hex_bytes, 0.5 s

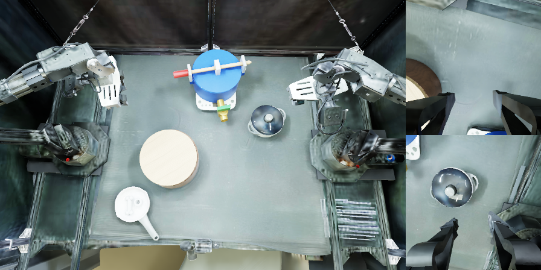R 295 704 324, -3 100 1, 98 3 17, 41. L -250 723 345, 3 100 1, -18 0 98, 42. Camera 924, 0 96 29, 100 0 0

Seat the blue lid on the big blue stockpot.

86D79B7FD8098057FC54D8078008098057FF8024F6
